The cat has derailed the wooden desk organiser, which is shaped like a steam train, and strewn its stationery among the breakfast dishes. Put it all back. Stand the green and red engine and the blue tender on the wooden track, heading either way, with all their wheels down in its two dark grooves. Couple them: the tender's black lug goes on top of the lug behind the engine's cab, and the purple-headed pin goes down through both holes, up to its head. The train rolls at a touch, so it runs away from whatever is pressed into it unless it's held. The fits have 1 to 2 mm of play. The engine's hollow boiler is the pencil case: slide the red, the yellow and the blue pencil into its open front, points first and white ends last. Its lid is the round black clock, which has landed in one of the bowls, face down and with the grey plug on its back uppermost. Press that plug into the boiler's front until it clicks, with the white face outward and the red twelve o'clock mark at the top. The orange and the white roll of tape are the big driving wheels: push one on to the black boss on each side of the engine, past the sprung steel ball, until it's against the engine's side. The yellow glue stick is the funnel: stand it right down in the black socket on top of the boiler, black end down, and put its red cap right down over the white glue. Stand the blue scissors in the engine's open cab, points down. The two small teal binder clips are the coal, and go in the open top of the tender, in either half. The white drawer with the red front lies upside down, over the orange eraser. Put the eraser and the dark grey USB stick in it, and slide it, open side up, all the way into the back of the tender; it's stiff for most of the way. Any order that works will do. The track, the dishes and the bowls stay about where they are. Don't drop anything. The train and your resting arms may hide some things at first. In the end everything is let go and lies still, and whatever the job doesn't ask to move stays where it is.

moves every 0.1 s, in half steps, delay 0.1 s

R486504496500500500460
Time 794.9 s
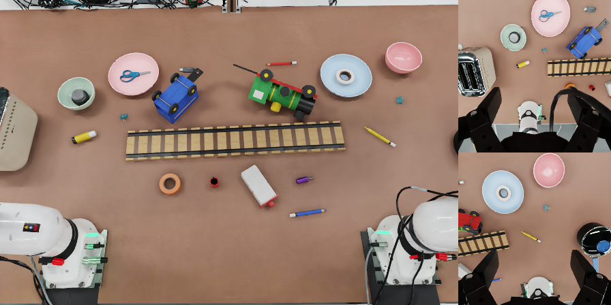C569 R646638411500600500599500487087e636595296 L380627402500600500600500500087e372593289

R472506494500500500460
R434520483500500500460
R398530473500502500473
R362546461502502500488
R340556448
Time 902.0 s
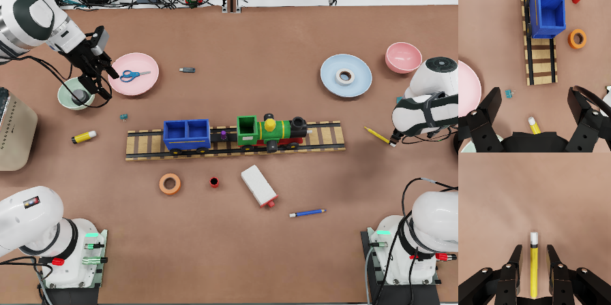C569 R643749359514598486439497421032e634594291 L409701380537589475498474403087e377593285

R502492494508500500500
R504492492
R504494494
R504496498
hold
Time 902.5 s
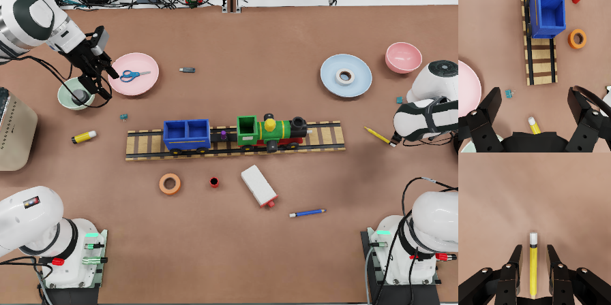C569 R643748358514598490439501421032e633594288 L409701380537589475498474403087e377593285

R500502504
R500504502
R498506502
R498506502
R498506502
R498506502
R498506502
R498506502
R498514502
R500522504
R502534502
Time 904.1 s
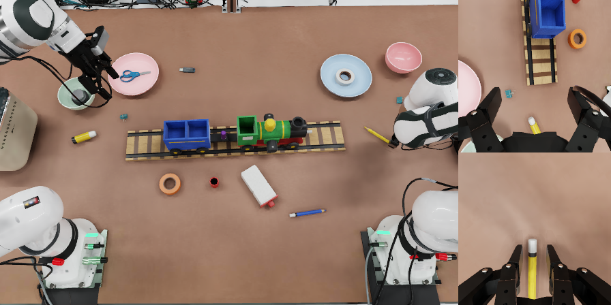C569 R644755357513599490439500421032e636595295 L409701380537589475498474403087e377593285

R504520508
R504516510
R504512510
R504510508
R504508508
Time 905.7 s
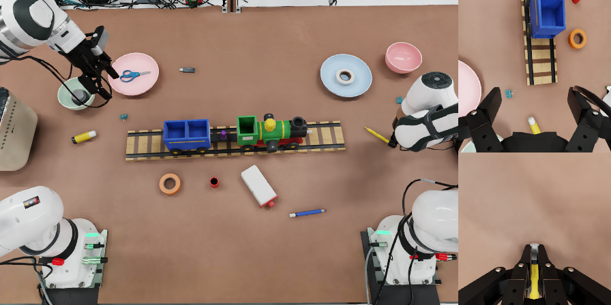C569 R645759358514599490439501421010e638597300 L409701380537589475498474403087e377593285

R500494500500500500490
R500488500
R500476500
R500464500
R498452500
R496442498498496500490
R488438496494492498490
R476440496490488498490
R466448498486484498490
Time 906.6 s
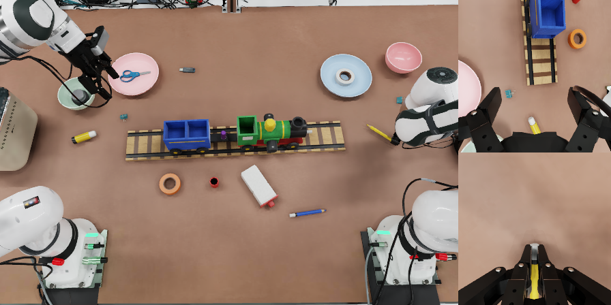C569 R645755359513599490439500420010e637596297 L409701380537589475498474403087e377593285

R458458500484482500490
R456466500482482502490
R454470500482482502490
R454472500480480504490
R450476502478480504490
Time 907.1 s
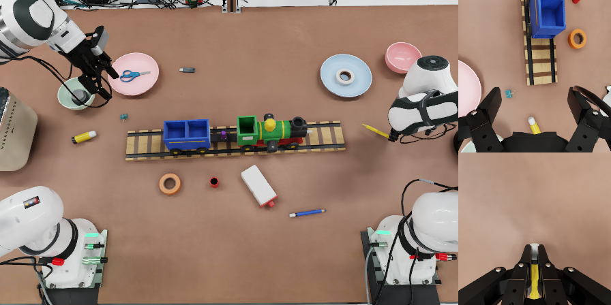C569 R641750360516597483448494415010e634595295 L409701380537589475498474403087e377593285

R448478501476480506490
R444482503476480508490
R442484503476480508490
R440484503474480508490
R436482503472478510490
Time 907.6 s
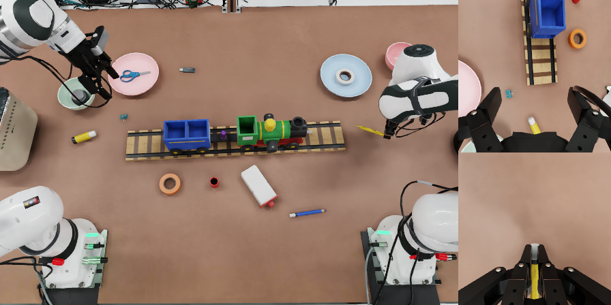C569 R635747361518595474458484411010e633596298 L409701380537589475498474403087e377593285

R430480505470476512490
R426478507468474514490
R424476507466474514490
R422476507466474514490
R420476507464474516490
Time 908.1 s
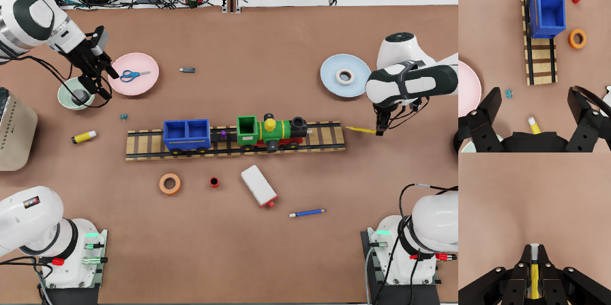C569 R628745363520590462473468409010e632599306 L409701380537589475498474403087e377593285

R418474505464474518490
R416474505462474518490
R414472507462474520490
R412472507462474522490
R408472505464478522490
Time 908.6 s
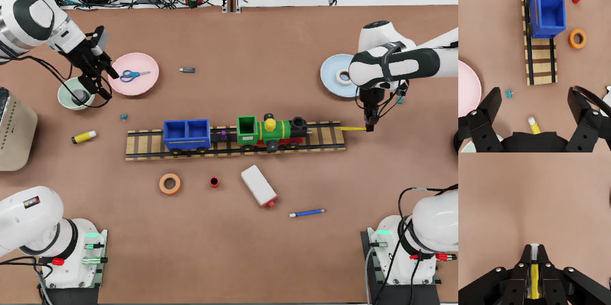C569 R618743366522583449490450414010e631604317 L409701380537589475498474403087e377593285

R408474503468480520490
R406476497476486516490
R406476493482490512490
R414476487486494510490
R422472483488496508490
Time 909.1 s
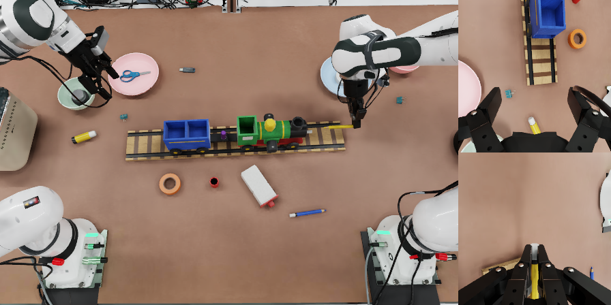C569 R607743368522578441501439421010e629610326 L409701380537589475498474403087e377593285

R440472483490500508490
R454472484492500506490
R464474484492502506490
R466474482492502504490
R466474482492502504490
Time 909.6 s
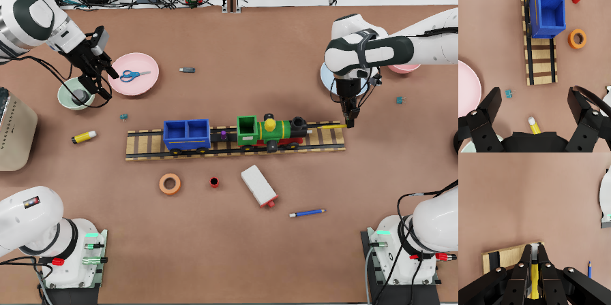C569 R602743368522577440504438421010e628612327 L409701380537589475498474403087e377593285

R466474482492502504490
R472478486494500504490
R482484490
R492490494
R500496496
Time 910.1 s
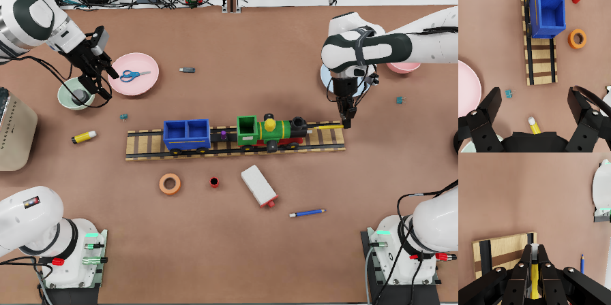C569 R598740366520575438504436424010e627612327 L409701380537589475498474403087e377593285

R504498498
R504498500
R504498500
R504498500
R504498500
R504498500
R504498500
R504498500
R504498498
R504498498
R504500498
R502500496
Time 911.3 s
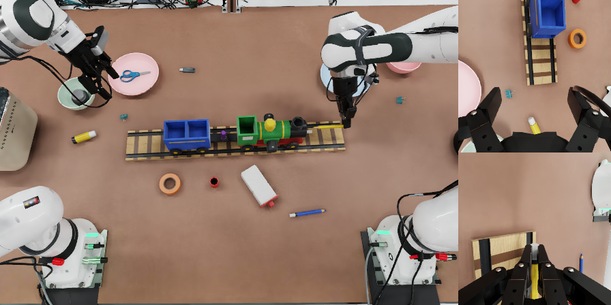C569 R598739366520575438504436424010e627611327 L409701380537589475498474403087e377593285

R502502496
R500502496
R500502496
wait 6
R496502502
R494502502
R492502502
R488502504502500498490
R486502504
R462502504
R438502501
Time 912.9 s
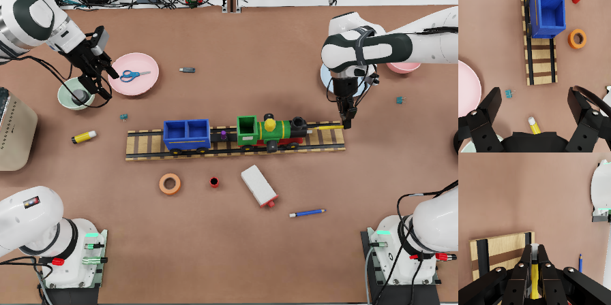C569 R598739366520575437505435424010e626611326 L409701380537589475498474403087e377593285

R414502503
R400502505
R392504507
R390510509
R400512511
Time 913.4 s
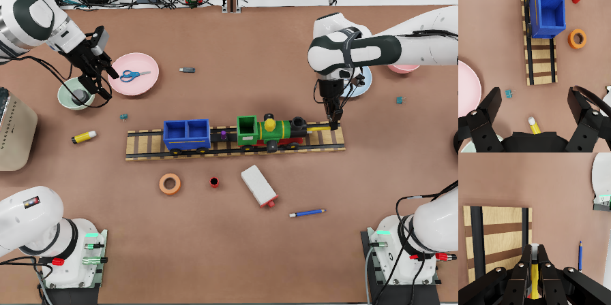C569 R584738364521577439506437422010e622612326 L409701380537589475498474403087e377593285

R412514511496504496490
R434514511494504496490
R452512512494506496490
R470510510494506498490
R480508510494504498490
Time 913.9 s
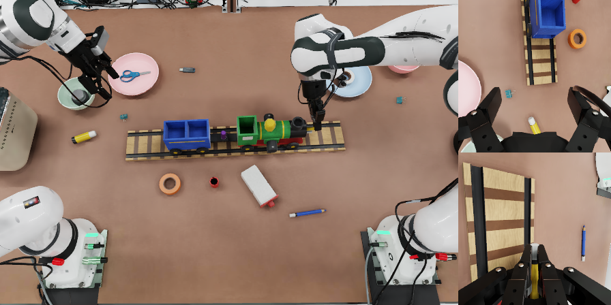C569 R572738364521577440506437422010e618615329 L409701380537589475498474403087e377593285

R486506508496504496490
R486506508496504496490
R486506508496504496490
R486506506496504496490
R488508506
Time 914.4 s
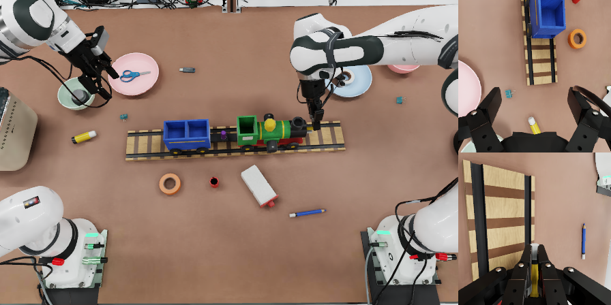C569 R572738364521577439505437422010e618616330 L409701380537589475498474403087e377593285

R490508506
R494506504
hold
hold
R506496500
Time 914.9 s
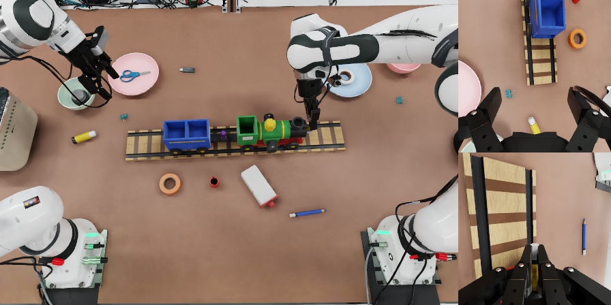C569 R569740365520575437503435424010e617619333 L409701380537589475498474403087e377593285

R506496500
R506496500
R508496500
R508496500
R508496500
R506496500
R506498498
R504500498
R504500496
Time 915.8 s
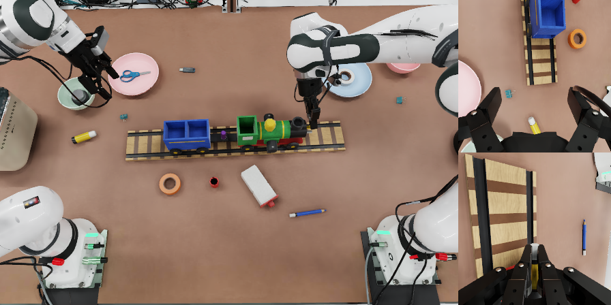C569 R570739366520575438503436423010e617618332 L409701380537589475498474403087e377593285

R504502496
R504502496
R502502498
hold
hold
hold
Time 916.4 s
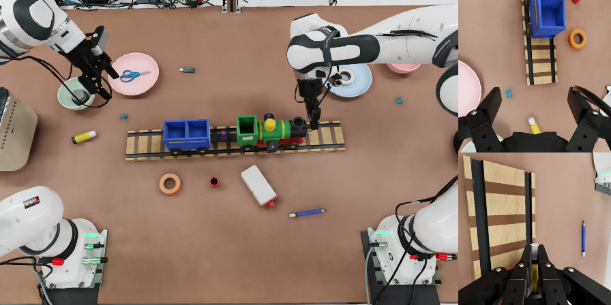C569 R570739365521575437503436424010e617618332 L409701380537589475498474403087e377593285

hold
R500502502500500502522
R500502502500500502522
R500502502500500502522
R500502502500500502513
hold
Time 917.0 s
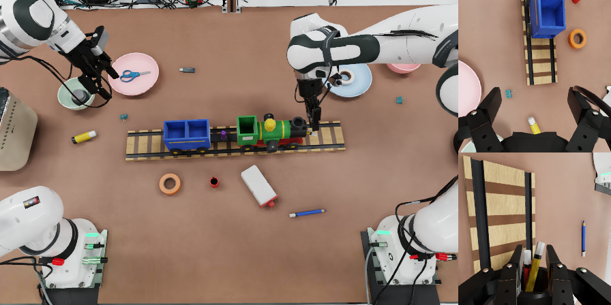C569 R570739365521575437503436424031e617618332 L409701380537589475498474403087e377593285

hold
hold
hold
hold
hold
hold
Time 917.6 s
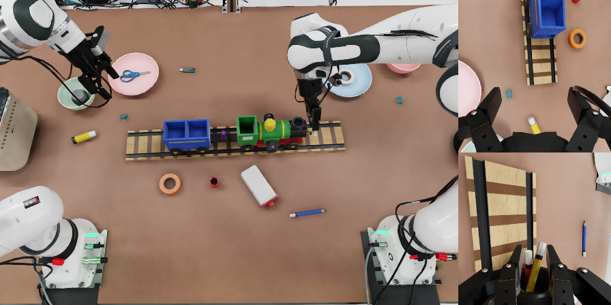C569 R570739365521575438503436423032e617618332 L409701380537589475498474403087e377593285

hold
R496488508
R492476518
R490454524500496504500
R486432530500490508500
R486402512498474518500
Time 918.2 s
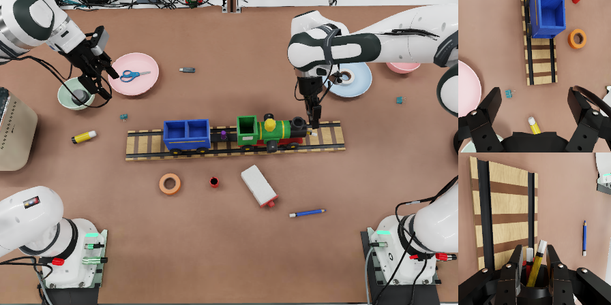C569 R570737367520576439505437423032e618617331 L409701380537589475498474403087e377593285

R484382494498462528500
R482376468498448538496
R483376448498438544500
R485390424498432546500
R487404410498428546500
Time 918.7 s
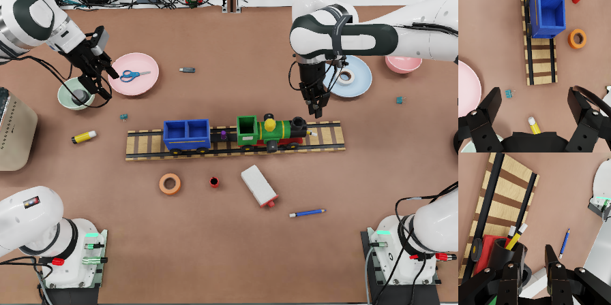C569 R566719367521581446541442429028e619609321 L409701380537589475498474403087e377593285

R487422400498424544500
R483436400500422544500
R481452400502422544500
R479462400502420544500
R479472400502418542500
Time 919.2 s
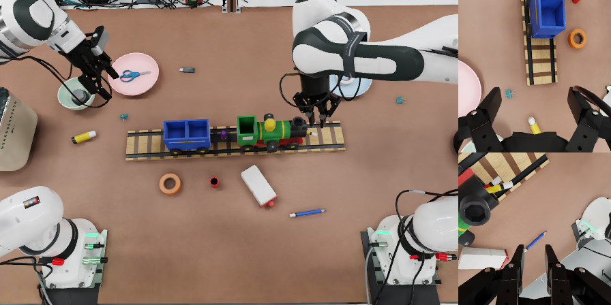C569 R563705350522587455584460464028e621598299 L409701380537589475498474403087e377593285

R479478400504416540500
R475488398504416536500
R473494398504414536500
R471502398504412532500
R469510398504412532500
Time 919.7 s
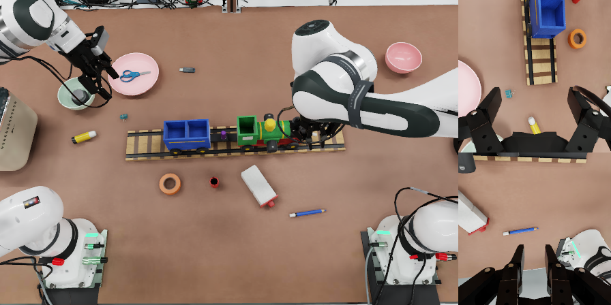C569 R559704332522592467597482517028e621594275 L409701380537589475498474403087e377593285

R469518400504412528500
R469526402504412528500
R469538404502410524500
R469546406502410522500
R467558408502412518500
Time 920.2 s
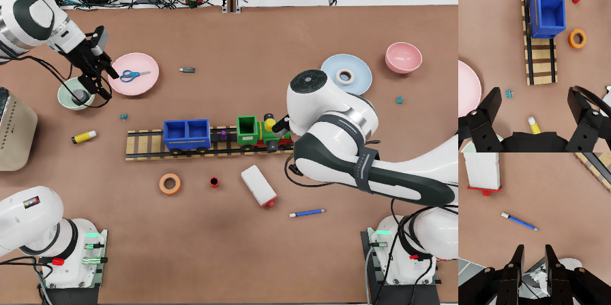C569 R555710315522596482573496568028e625595259 L409701380537589475498474403087e377593285

R467568412500412516500
R469582418500416514500
R469592422498416512500
R471608432498422508500
R471622440496424504500
